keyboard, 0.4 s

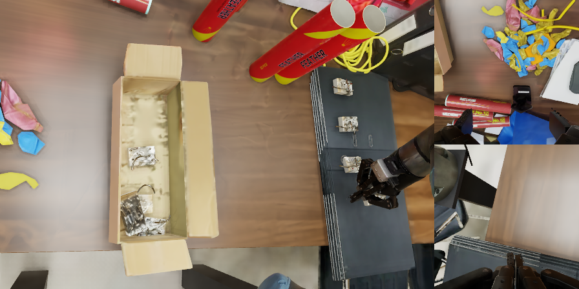R 656 716 28, -6 92 -40, -20 38 90, 3. L -142 412 103, -1 87 48, -100 0 -1, 88. Camera 849, 37 91 17, 93 -38 0

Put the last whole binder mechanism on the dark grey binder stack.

R> d18 f59 s6 e5 x3
